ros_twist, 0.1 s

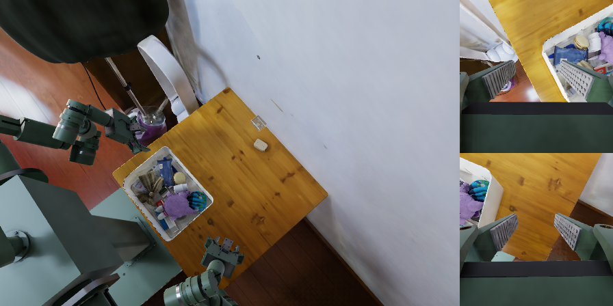R 369 -315 172, 23 11 -97, 42 -91 0, 65. L 374 187 157, 25 -17 -95, -44 -90 5, 77. Camera 391 -299 1239, 18 21 -96, 77 -64 0

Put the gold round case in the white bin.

right_twist: {linear: {x: 0.000, y: 0.000, z: 0.000}, angular: {x: 0.00, y: 0.00, z: 0.00}}
right_gripper: {position: 0.066}
left_twist: {linear: {x: -0.013, y: 0.258, z: 0.033}, angular: {x: 0.14, y: 0.09, z: 0.04}}
left_gripper: {position: 0.085}
